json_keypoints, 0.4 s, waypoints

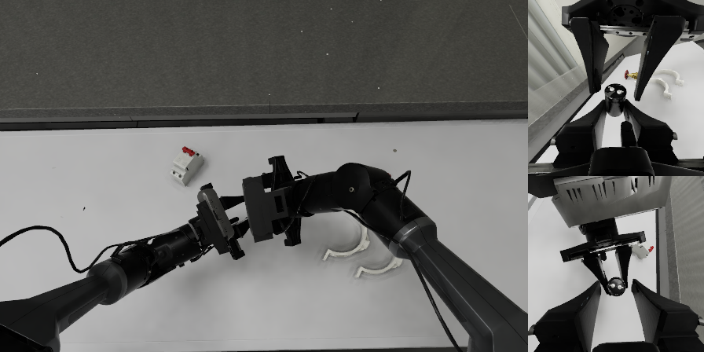R 345 9 154, 20 58 -79, 91 19 37, 46. L 355 19 120, 52 -83 -21, -83 -43 -36, 27. Camera 143 -10 726, 41 2 -91, 1 -100 -2
{"right": {"points": [320.6, -61.0, 248.7, 315.1, 2.7, 142.0, 374.6, 15.2, 166.6]}, "left": {"points": [292.2, 117.8, 145.5, 335.3, 8.6, 111.4, 374.3, 28.9, 128.2]}}

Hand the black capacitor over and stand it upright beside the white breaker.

{"right": {"points": [312.3, -82.5, 278.1, 306.7, -18.9, 171.3, 366.6, -6.3, 196.1]}, "left": {"points": [285.5, 147.9, 149.0, 350.0, 50.5, 119.8, 365.7, 61.1, 126.0]}}
